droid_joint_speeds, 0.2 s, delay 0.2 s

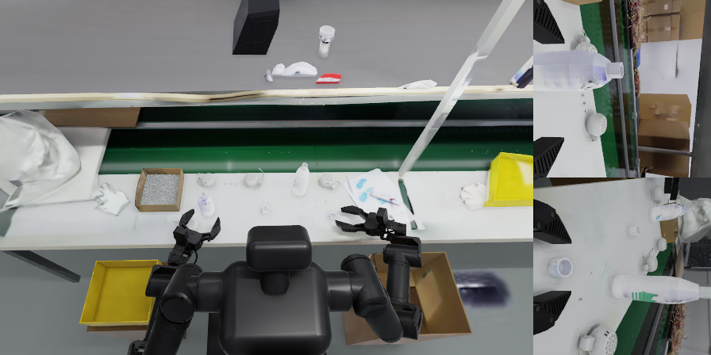R joints 19 -28 -27 -97 -11 2 80, 383 -321 43, 45 78 -43, 87 -50 0, 62. L joints 40 22 12 -124 21 2 -17, 395 246 87, 92 -34 -21, -35 -94 1, 108. Camera -160 42 1263, 52 -3 -85, -3 -100 2

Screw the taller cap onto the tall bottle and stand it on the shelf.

[-0.04, 0.03, 0.08, 0.06, 0.06, -0.05, -0.05, 0.54, -0.30, 0.04, -0.10, 0.22, 0.00, 0.04, -0.02, 0.11]
